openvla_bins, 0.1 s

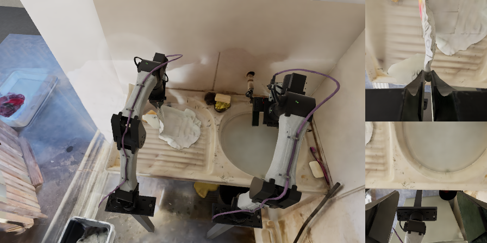R 314 9 804, 4 7 100, 100 8 -4, 87. L -113 -76 987, -1 32 95, 100 3 0, 9. Camera 998, 2 -54 -84

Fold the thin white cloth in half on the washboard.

128 128 128 128 128 128 255 139 129 130 128 128 128 0
